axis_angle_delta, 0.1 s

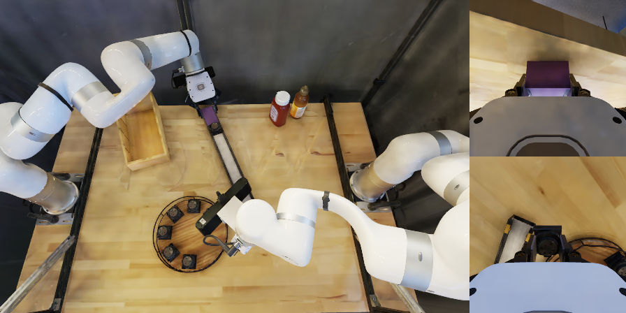R -178 -101 111, 1 1 -100, -70 71 0, 32. L 325 27 27, -63 -22 -74, 34 -94 0, 54. Camera -285 -63 890, 43 -1 -90, -4 -100 -1

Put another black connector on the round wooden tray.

right position: 1.4 4.5 0.0; rotation: -0.03 0.00 1.00 16.0; gripper: 0.0
left position: 0.0 0.0 0.0; rotation: 0.84 -0.52 0.18 0.1; gripper: 1.2
